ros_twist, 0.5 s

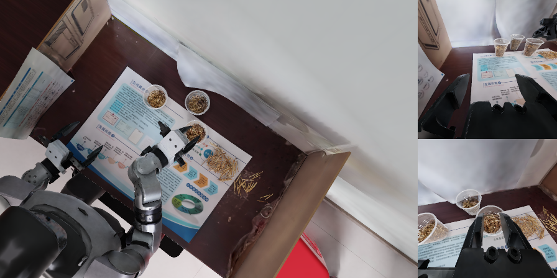R 334 -70 86, 84 -19 -51, -22 -98 1, 27. L 165 142 76, 94 -14 -30, -15 -99 -1, 81. Camera 288 -172 1187, 5 5 -100, 61 -80 -1

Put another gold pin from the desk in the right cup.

right_twist: {linear: {x: -0.001, y: -0.002, z: -0.001}, angular: {x: 0.00, y: 0.00, z: 0.00}}
right_gripper: {position: 0.027}
left_twist: {linear: {x: 0.000, y: 0.000, z: 0.000}, angular: {x: 0.00, y: 0.00, z: 0.00}}
left_gripper: {position: 0.081}
